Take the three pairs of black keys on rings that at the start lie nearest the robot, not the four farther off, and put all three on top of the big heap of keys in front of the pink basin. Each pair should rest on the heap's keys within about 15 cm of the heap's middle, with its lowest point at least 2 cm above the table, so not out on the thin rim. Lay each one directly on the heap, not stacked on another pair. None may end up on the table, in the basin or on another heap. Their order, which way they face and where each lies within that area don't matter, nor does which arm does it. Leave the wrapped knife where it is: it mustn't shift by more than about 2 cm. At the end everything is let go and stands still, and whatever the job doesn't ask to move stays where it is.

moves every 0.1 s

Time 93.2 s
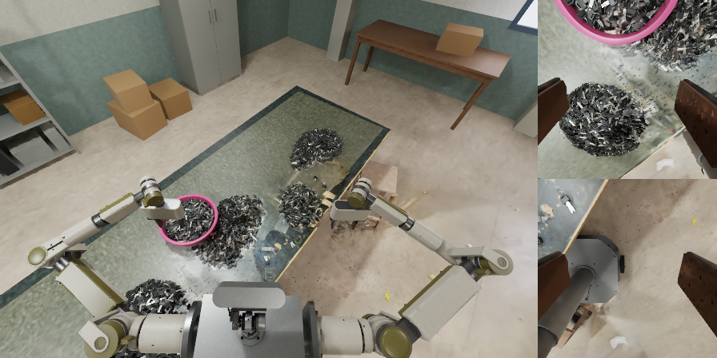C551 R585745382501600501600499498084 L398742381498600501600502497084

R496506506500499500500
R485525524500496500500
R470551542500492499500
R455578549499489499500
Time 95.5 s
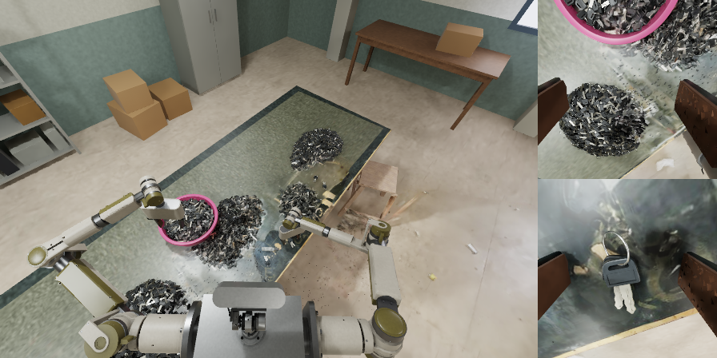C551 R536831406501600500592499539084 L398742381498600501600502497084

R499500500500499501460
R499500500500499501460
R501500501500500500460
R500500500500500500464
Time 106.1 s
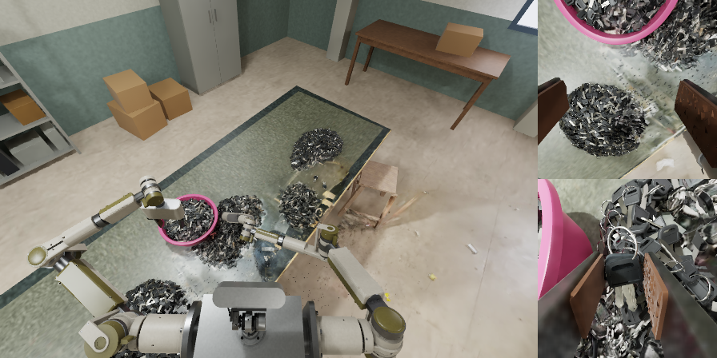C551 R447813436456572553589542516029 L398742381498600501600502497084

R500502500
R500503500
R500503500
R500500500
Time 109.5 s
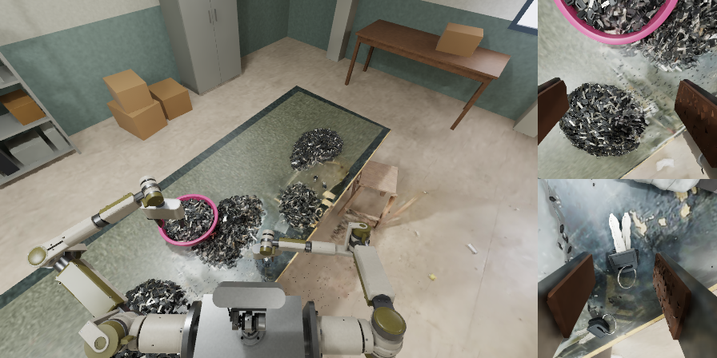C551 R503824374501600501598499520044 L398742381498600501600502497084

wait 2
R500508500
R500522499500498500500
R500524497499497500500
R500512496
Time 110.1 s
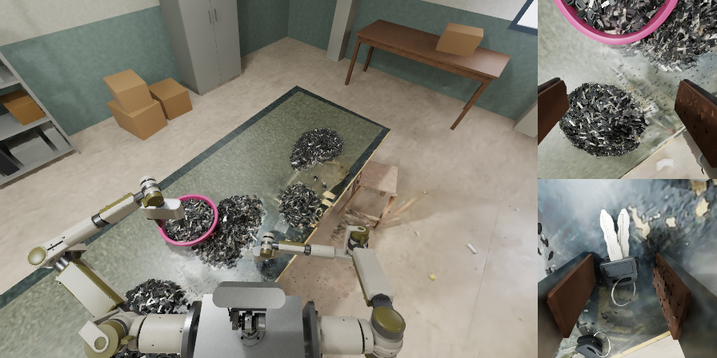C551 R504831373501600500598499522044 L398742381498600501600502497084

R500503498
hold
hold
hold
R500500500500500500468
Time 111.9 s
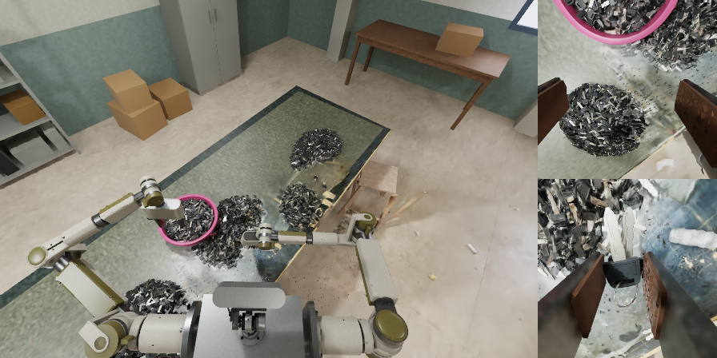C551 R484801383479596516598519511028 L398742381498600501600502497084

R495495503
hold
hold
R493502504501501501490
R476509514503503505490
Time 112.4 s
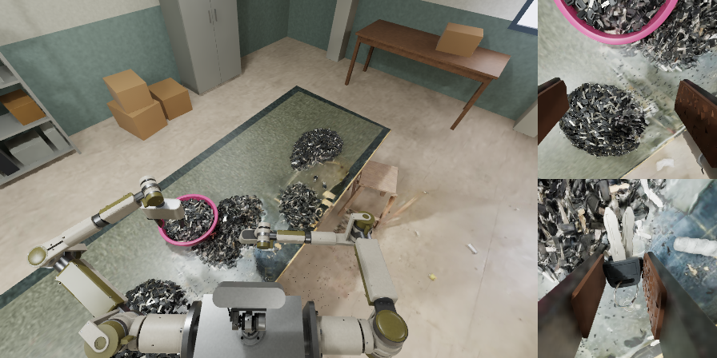C551 R481799386478596519597520510028 L398742381498600501600502497084

R456517524504505508490
R442524529505506510490
R436526528507506511490
R439526522507505510490
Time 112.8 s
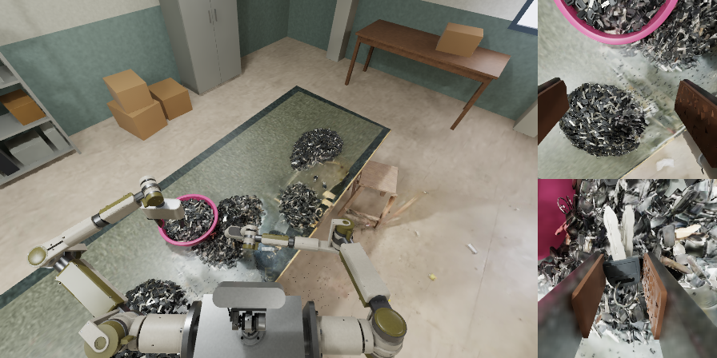C551 R455809401465588532593535504028 L398742381498600501600502497084

R446524514506504508490
R458519508505503506490
R474512502503501504490
R491505499
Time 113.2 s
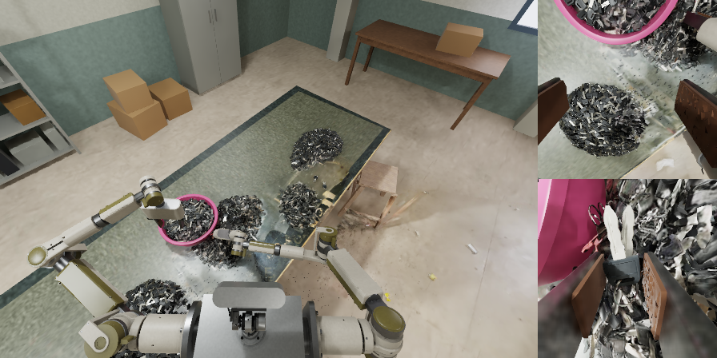C551 R440816405460583539590542504028 L398742381498600501600502497084

R498501499
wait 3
R500501500
R500502500
R500502500
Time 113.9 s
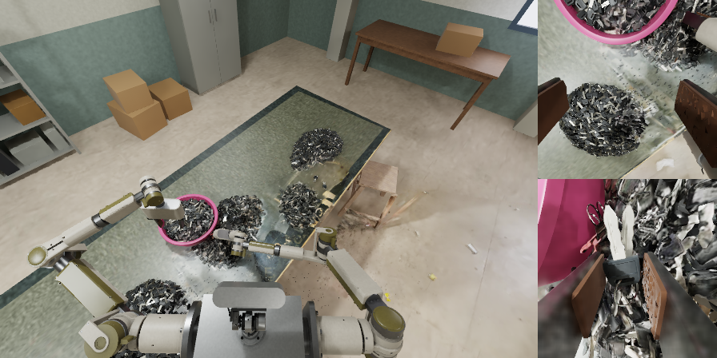C551 R440816405460583539590542504028 L398742381498600501600502497084

R500503500
R500503500499500499490
R500502500
R499501500
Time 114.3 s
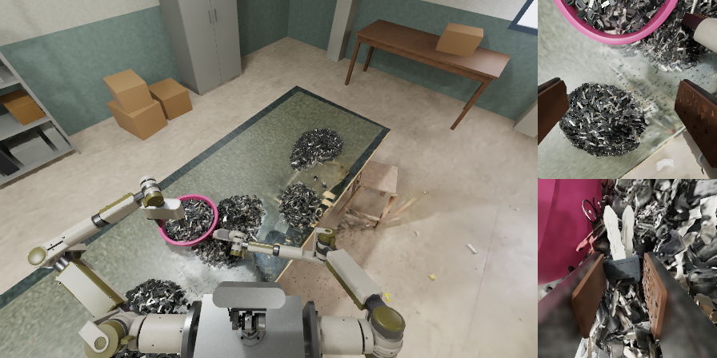C551 R440818405460584538591542503028 L398742381498600501600502497084

R500502501
R500502500
R500502500
R500502500
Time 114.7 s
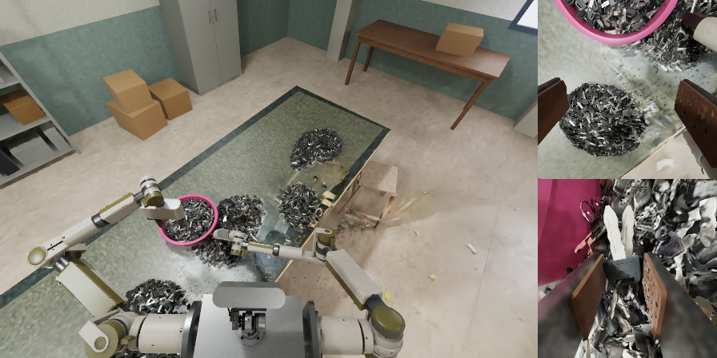C551 R440818405460584538591542503028 L398742381498600501600502497084

R500502500
R500503500
R500503500
R500500500
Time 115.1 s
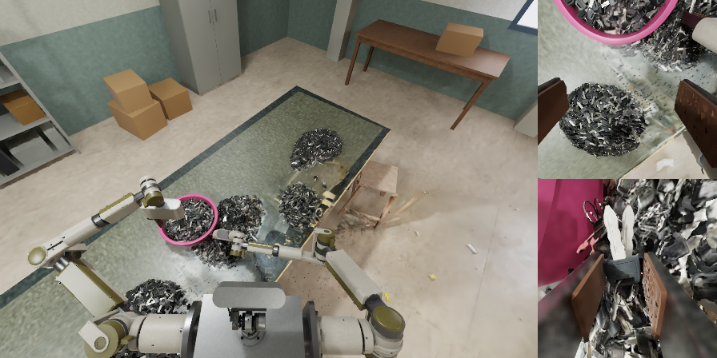C551 R440818405460583538591542504028 L398742381498600501600502497084

R500500500
hold
hold
R500500500500500500514
R500500500500500500511
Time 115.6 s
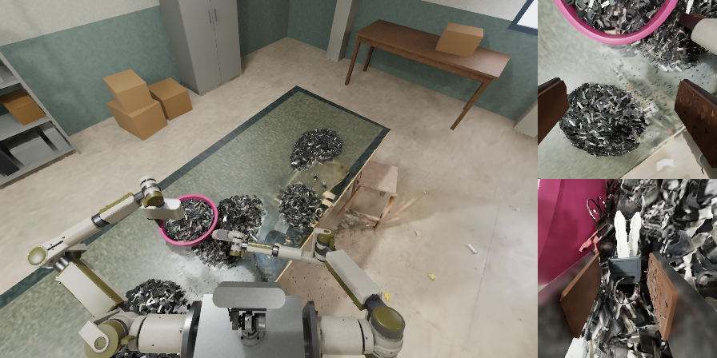C551 R439818405459583538590543504037 L398742381498600501600502497084

hold
hold
hold
hold
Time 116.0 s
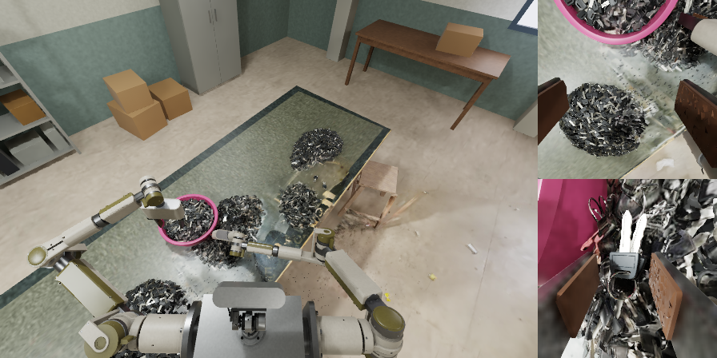C551 R439818405459583538590543504038 L398742381498600501600502497084

R505485497500500500506
R508469494500500500506
R516460488496506498500
R524457481492513496500
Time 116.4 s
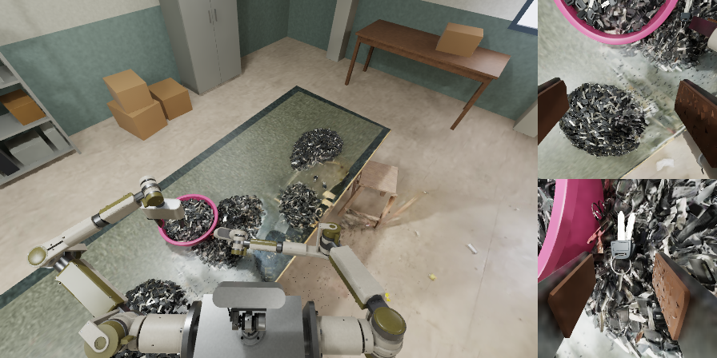C551 R445806399465586536592540494044 L398742381498600501600502497084

R513473490496507498500
R502491500
hold
hold
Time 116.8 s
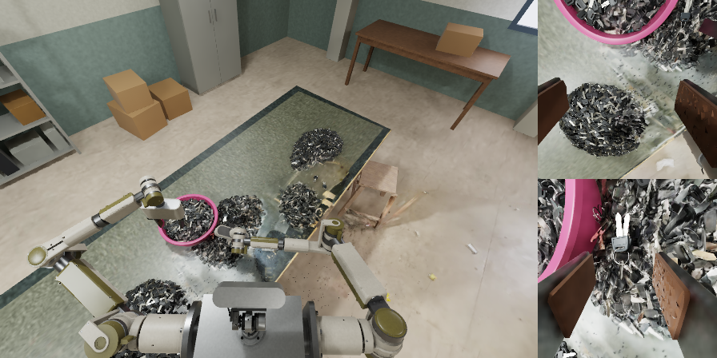C551 R447801397467587535592539490044 L398742381498600501600502497084

hold
R504503497498501499500
R515511488494505499500
R528520475490511498500
R540528464487515497500
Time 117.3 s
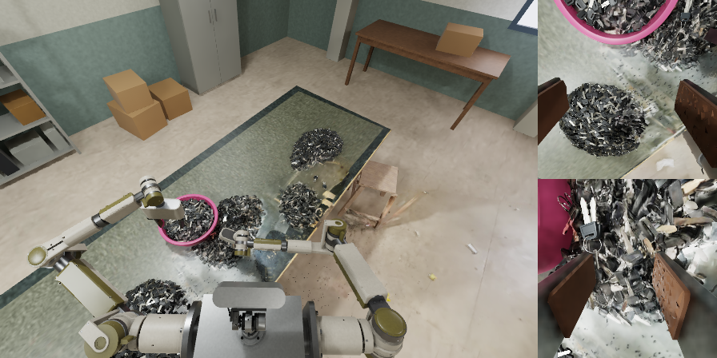C551 R454806392472591531591536479044 L398742381498600501600502497084

R549531455485517496500
R556530448484519494500
R560527445484520492500
R560523444486519492500
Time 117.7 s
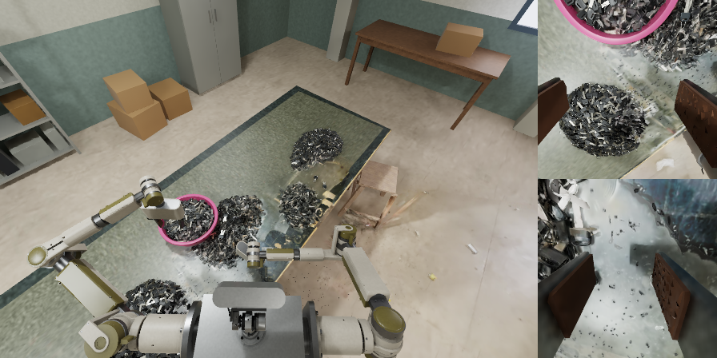C551 R480819367488599513580517443044 L398742381498600501600502497084

R555517449488517492500
R548512456490514492500
R536507467494511494500
R522504480497506497500
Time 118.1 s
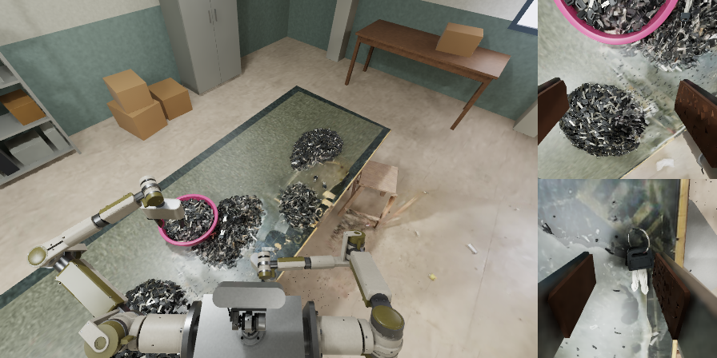C551 R498824349500600501568501427044 L398742381498600501600502497084

R508502493
hold
hold
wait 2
R500507500
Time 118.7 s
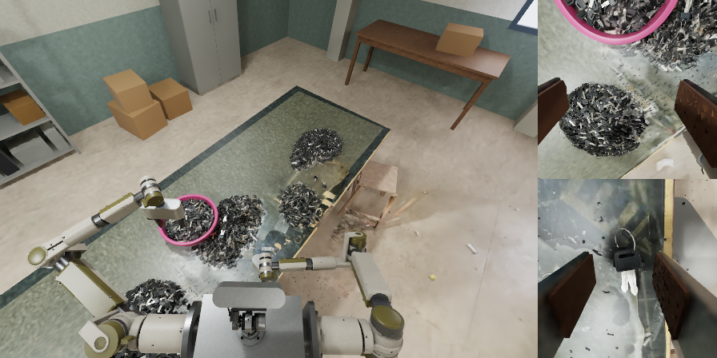C551 R499824348500600501568500427044 L398742381498600501600502497084

R501521499
R501524497499499499500
R501513497
R500502499
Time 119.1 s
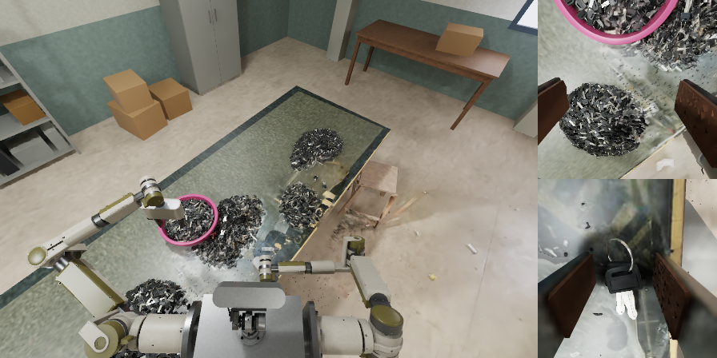C551 R500832348501600500568499426044 L398742381498600501600502497084

hold
hold
hold
R500500500500500501469
R500500500500500500469
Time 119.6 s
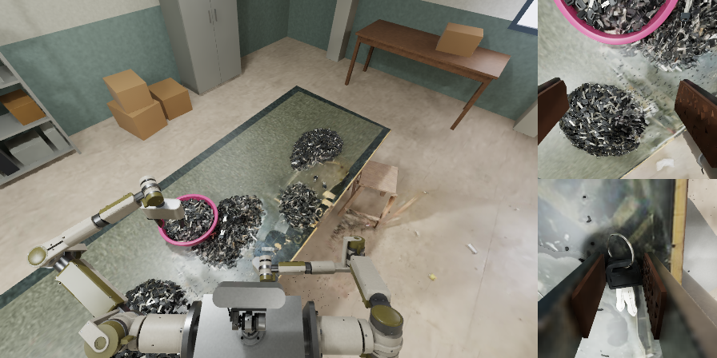C551 R500831348501600500568499427028 L398742381498600501600502497084

R500500500500500500486
R499500500500500501486
R500500500500500500486
R500488501
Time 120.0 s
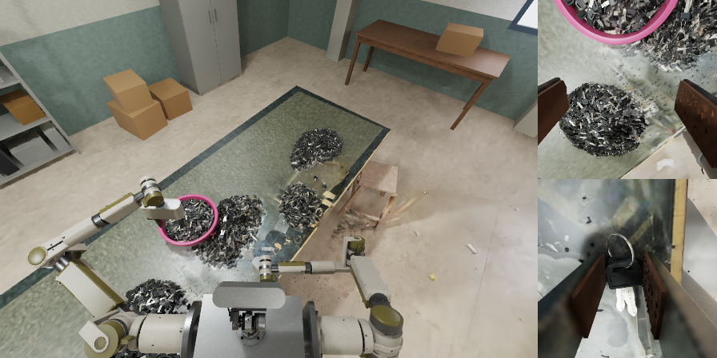C551 R500830348501600499568499427027 L398742381498600501600502497084

R499476502
R493463511503498502490
R488453518506495504490
R483454526507495504490
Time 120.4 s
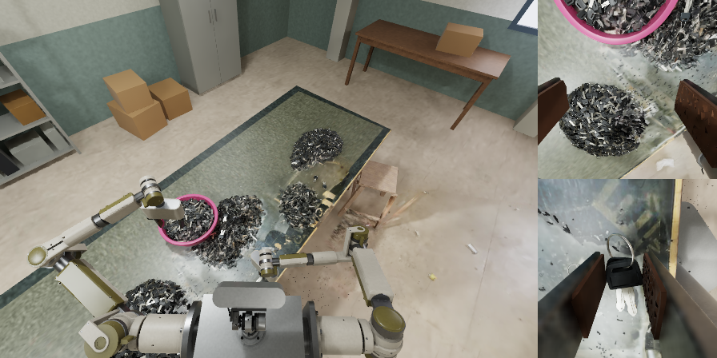C551 R497815353497600504571505430027 L398742381498600501600502497084

R480458532507495504490
R477462537507495505490
R474466540507495505490
R486481524504497502490
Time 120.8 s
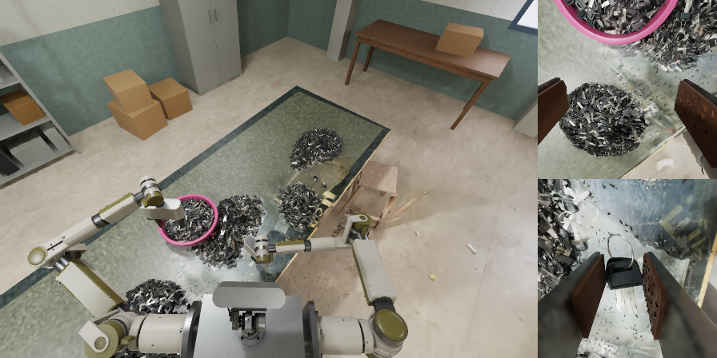C551 R487800367490599513575516436027 L398742381498600501600502497084

R497494506
hold
hold
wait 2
R497501503
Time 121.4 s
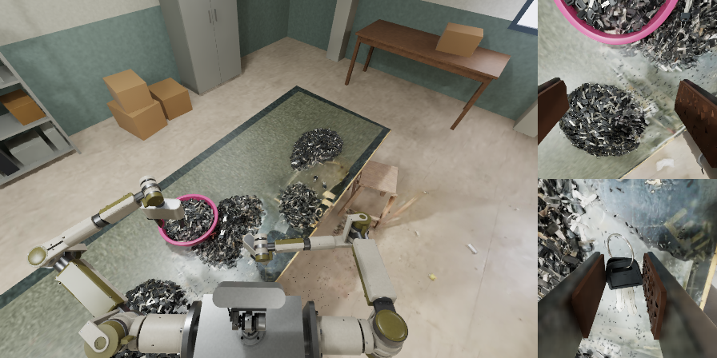C551 R487799368490599513575516436027 L398742381498600501600502497084

R489504511500499501490
R480508522501498503490
R473511532501498503490
R468513538502498503490
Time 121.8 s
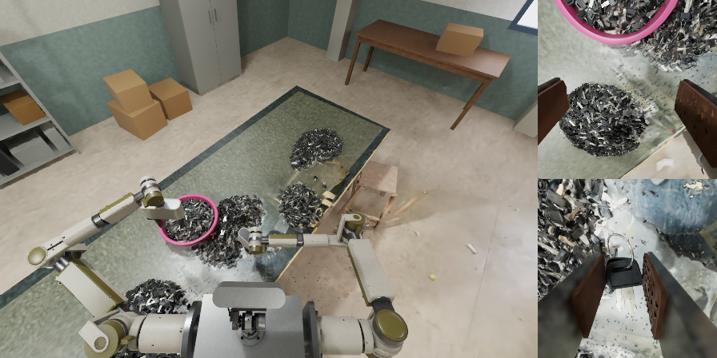C551 R479802378487598514577519439027 L398742381498600501600502497084

R466514544503497504490
R468515545504496504490
R472514546505497503490
R477514544505497502490
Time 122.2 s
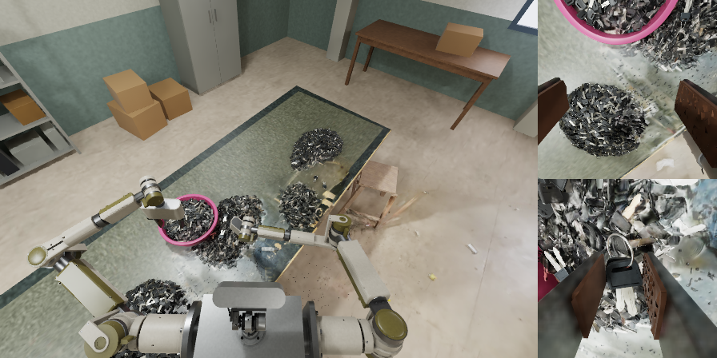C551 R465809401480596520579528445027 L398742381498600501600502497084

R482513539505497501490
R487511532504498501490
R491507524503498501490
R496504514
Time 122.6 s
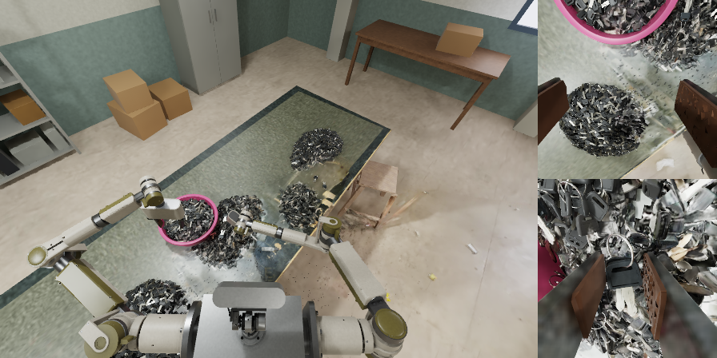C551 R460813413478594525580532450027 L398742381498600501600502497084

R498502504
hold
hold
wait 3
R500502500
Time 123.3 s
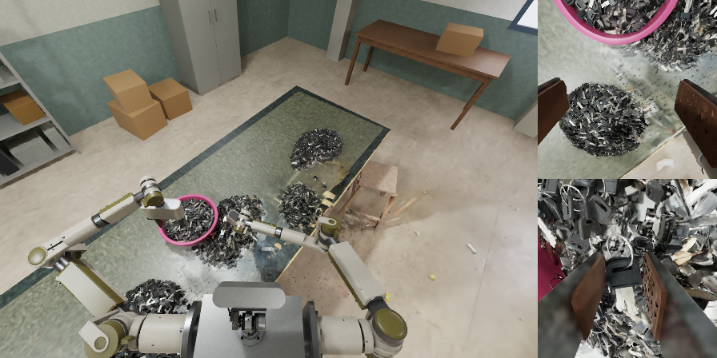C551 R460813414478594525580532450027 L398742381498600501600502497084

R500503500
R500502500501500499490
R500502500
R499503499
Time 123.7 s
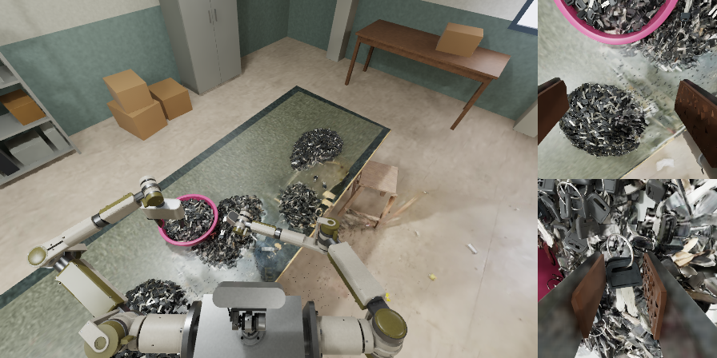C551 R460814414478594526581532451027 L398742381498600501600502497084

R500503500
hold
R500501500
R500500500
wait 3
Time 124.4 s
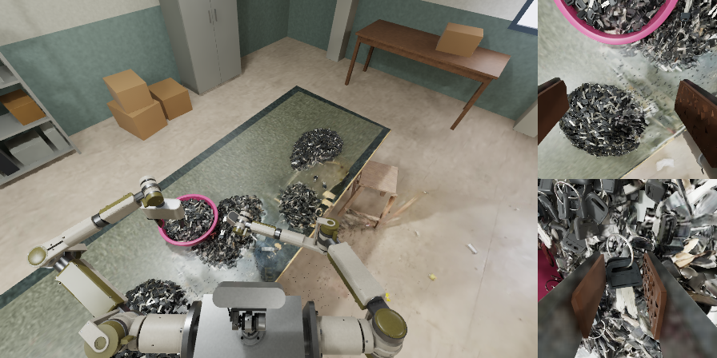C551 R460815414478594526581532451027 L398742381498600501600502497084

R500500500500500500514
R500500500500500500511
hold
hold
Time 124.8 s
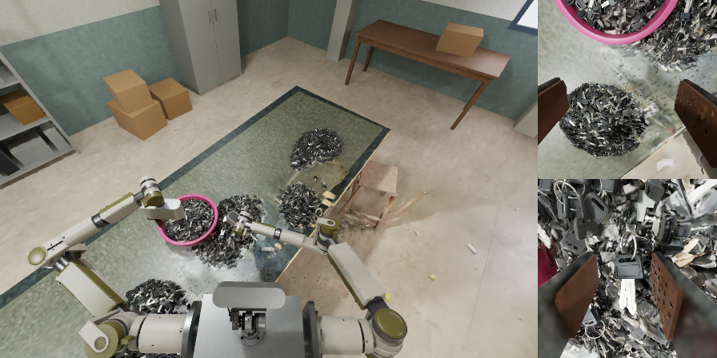C551 R460815414478594526581532450039 L398742381498600501600502497084

hold
hold
R503484496500500500506
R507468493500500500506
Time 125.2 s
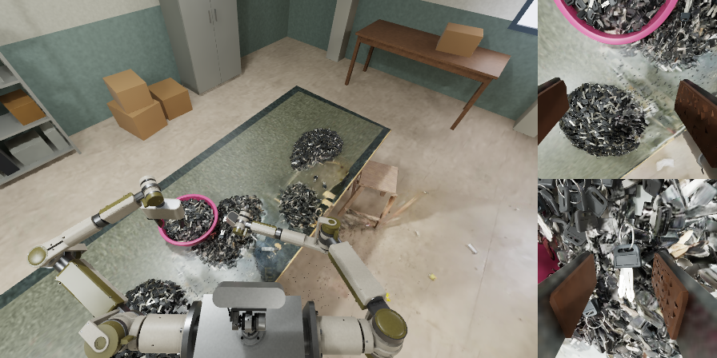C551 R460811412478594525581532451043 L398742381498600501600502497084

R512458488501500500530
R517453483501500500528
R517459485500499500507
R516466488
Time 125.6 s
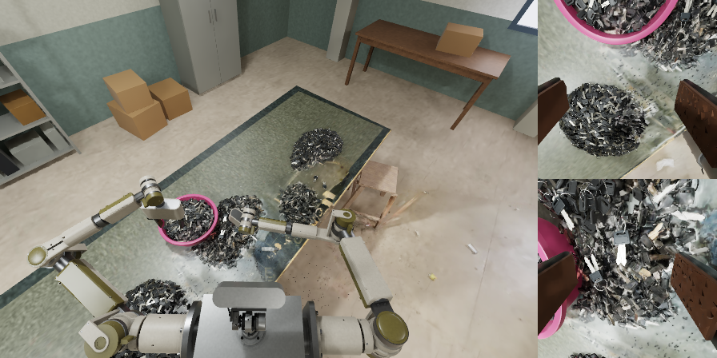C551 R466793405478594525581532451073 L398742381498600501600502497084

R508481493
R502495500
hold
hold
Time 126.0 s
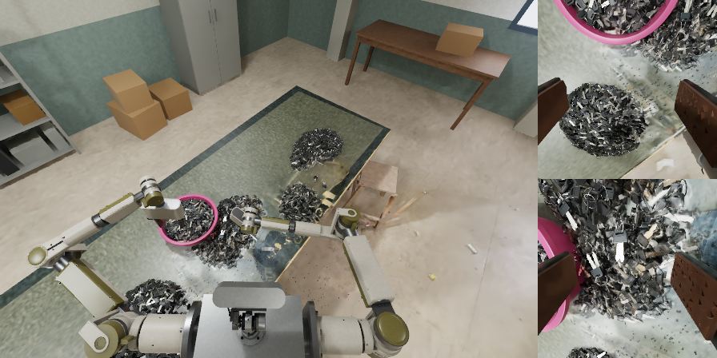C551 R467790404478594526581532451073 L398742381498600501600502497084

hold
hold
hold
hold
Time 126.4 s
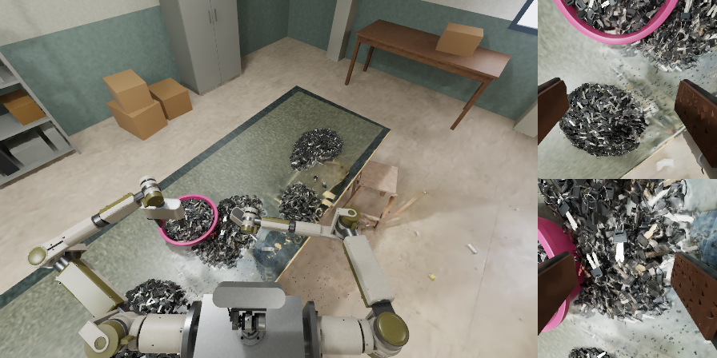C551 R467790404478594526581532451073 L398742381498600501600502497084

hold
hold
hold
hold
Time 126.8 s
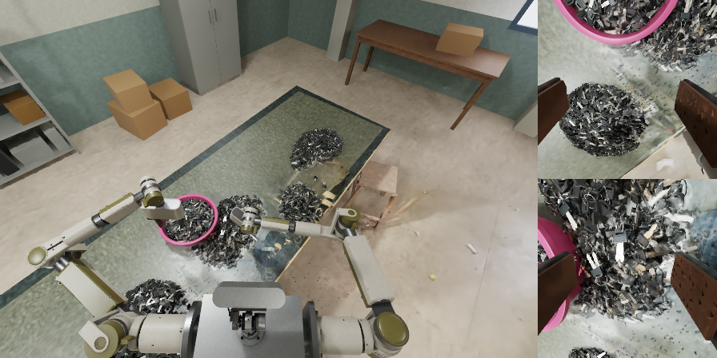C551 R467790404478594526581532451073 L398742381498600501600502497084

hold
hold
